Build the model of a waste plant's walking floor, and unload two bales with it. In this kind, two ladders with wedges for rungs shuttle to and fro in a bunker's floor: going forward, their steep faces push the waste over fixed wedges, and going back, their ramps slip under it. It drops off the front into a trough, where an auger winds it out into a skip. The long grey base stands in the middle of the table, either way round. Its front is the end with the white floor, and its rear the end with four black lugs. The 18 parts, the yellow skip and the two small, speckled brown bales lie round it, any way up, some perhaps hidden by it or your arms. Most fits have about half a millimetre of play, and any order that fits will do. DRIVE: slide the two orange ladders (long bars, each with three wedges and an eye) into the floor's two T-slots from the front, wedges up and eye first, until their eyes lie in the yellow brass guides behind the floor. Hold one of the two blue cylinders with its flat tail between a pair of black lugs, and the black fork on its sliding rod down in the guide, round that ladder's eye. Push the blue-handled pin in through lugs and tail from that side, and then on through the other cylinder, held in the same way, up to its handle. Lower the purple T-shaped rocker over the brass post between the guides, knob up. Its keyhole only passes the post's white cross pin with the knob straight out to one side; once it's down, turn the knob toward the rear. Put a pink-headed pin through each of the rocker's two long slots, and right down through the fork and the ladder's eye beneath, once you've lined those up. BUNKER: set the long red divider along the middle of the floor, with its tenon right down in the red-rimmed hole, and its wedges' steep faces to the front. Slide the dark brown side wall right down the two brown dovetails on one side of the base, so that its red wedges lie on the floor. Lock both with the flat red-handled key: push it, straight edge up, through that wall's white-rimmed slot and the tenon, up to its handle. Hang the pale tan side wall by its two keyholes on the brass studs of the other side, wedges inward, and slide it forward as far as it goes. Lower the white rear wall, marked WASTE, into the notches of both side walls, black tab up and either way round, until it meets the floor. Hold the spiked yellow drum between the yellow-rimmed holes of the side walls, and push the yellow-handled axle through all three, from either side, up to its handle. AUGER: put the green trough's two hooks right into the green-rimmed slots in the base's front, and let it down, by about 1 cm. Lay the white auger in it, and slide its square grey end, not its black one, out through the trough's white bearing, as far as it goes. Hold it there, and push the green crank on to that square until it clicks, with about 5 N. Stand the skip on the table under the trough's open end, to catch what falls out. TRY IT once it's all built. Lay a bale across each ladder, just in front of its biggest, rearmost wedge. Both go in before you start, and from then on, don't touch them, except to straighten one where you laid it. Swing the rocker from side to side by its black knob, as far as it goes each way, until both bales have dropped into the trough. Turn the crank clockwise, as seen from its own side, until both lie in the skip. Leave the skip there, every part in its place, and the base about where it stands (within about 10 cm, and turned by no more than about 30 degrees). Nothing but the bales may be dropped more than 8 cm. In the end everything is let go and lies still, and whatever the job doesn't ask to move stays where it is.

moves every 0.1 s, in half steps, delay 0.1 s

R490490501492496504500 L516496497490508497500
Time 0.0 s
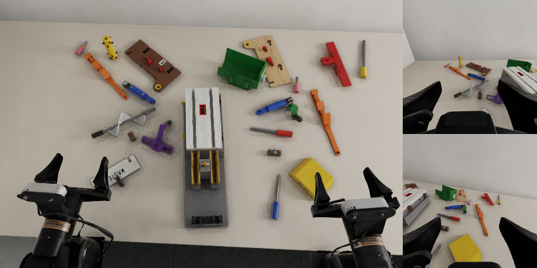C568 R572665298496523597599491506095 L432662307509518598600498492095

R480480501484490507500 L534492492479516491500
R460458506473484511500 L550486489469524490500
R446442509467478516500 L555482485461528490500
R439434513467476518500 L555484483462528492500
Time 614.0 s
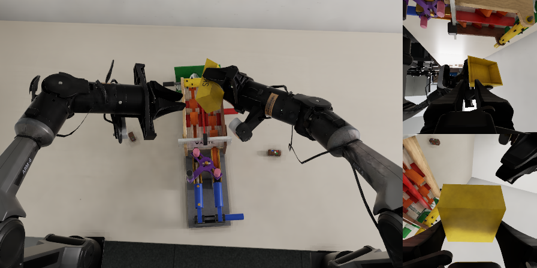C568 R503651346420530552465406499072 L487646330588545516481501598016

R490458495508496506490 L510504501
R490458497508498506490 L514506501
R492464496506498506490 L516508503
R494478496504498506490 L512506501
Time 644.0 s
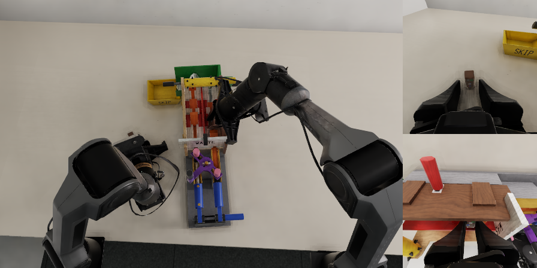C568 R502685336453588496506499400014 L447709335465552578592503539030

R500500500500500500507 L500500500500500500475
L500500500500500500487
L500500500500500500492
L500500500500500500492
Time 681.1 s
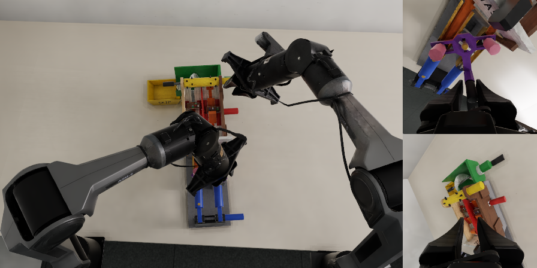C568 R514666351448582522573557463021 L510682300526596489574487567021

L471492482509532516500
L469492484511536515500
L471490488511534515500
L475490489507522512500
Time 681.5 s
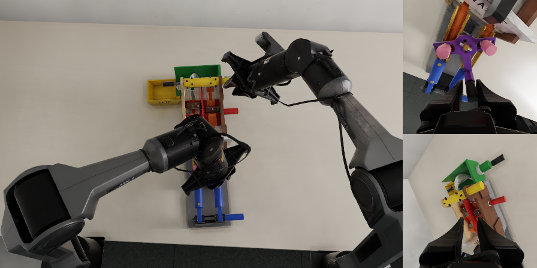C568 R514666351448582522573557463021 L508683298519598491584489553021

L482488493502512508500
L486488495502506506500
L488488495500504504500
L488488495
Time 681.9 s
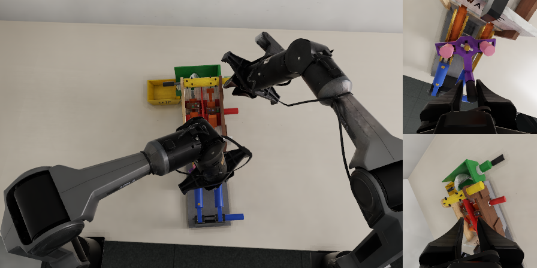C568 R514666351448582522573557463021 L506683298516598492587490547021

L488488495
L490490497
L496492498
L500496502
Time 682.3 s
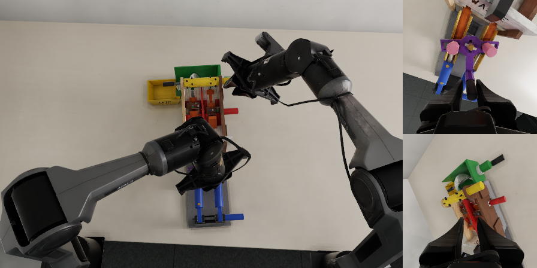C568 R514666351448582522573557463021 L505682297514599491588492546021

L502496502
L502498502
L502498502
hold
hold
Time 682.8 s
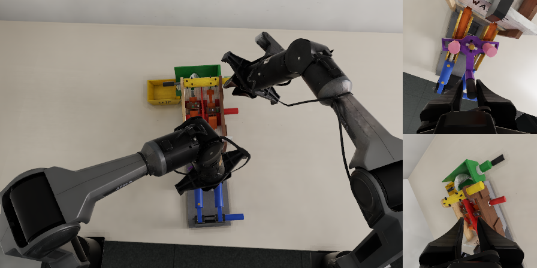C568 R514666351448582522573557463021 L505681297514599491588492546021

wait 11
L498500502506512504500
L494500502510524505500
L490500501514534507500
L486500501515536509500
L480500499515540511500
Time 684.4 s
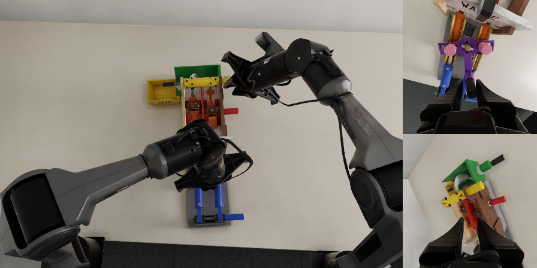C568 R514666351448582522573557463021 L504681297512599495593491534021

L474502499515544511500
L468502498517548511500
L462504498517548511500
L462506500515548509500
